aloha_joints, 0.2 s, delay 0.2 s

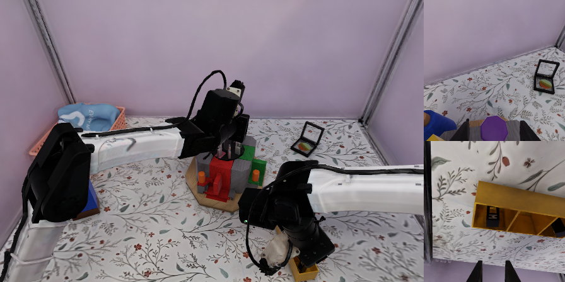R joints 68 102 75 -81 16 -46, 143 -194 100, 16 -37 -92, 91 41 0, 21. L joints -49 127 107 -4 -25 -10, 462 -46 219, 85 -39 -35, -42 -91 0, 50. Camera -171 12 679, 76 2 -65, 2 -100 0
[-0.861, 2.224, 1.870, -0.071, -0.431, -0.172, 0.53, 1.178, 1.775, 1.312, -1.416, 0.287, -0.807, 0.23]

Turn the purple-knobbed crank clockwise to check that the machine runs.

[-0.861, 2.224, 1.873, -0.072, -0.430, -0.172, 0.45, 1.178, 1.775, 1.312, -1.416, 0.287, -0.807, 0.23]
